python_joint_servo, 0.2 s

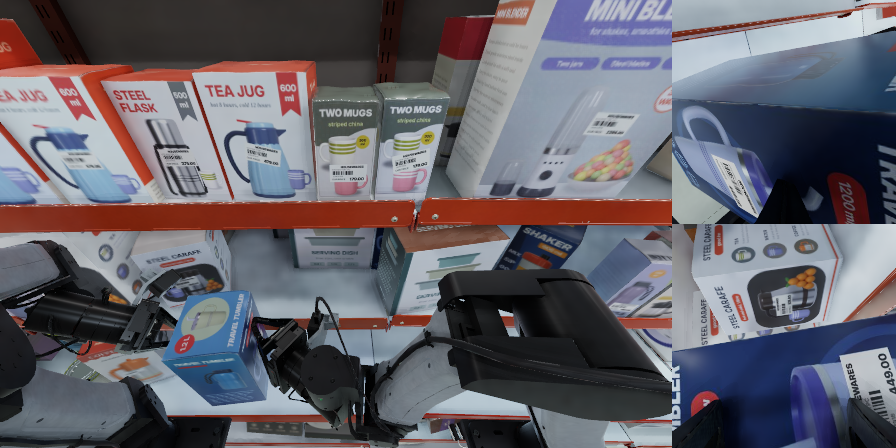R joints 83 116 42 68 29 100, 140 154 441, 59 80 -10, -16 -1 -99, 59. L joints 42 76 42 -91 39 64, 129 283 451, 10 -77 -63, -19 -64 75, 0. Camera -76 12 883, 77 1 -64, 1 -100 -1
right.servo_j([1.451, 2.033, 0.727, 1.189, 0.514, 1.743])
right.gripper.move(0.059)
left.servo_j([0.737, 1.333, 0.735, -1.586, 0.689, 1.109])
left.gripper.move(0.000)

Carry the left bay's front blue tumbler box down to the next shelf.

right.servo_j([1.464, 2.144, 0.812, 1.313, 0.369, 1.758])
right.gripper.move(0.060)
left.servo_j([0.827, 1.689, 0.716, -1.576, 0.718, 1.517])
